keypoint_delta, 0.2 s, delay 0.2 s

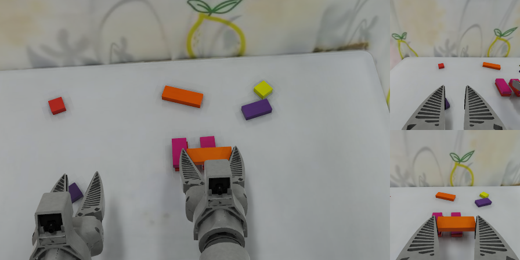R 28 810 393, -5 50 86, 100 0 6, 88. L -202 770 321, -7 52 85, 100 0 8, 46. Camera 880, 0 88 48, 100 0 0

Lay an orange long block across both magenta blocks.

R473515526505500498483500501 L500500500505500500496500499
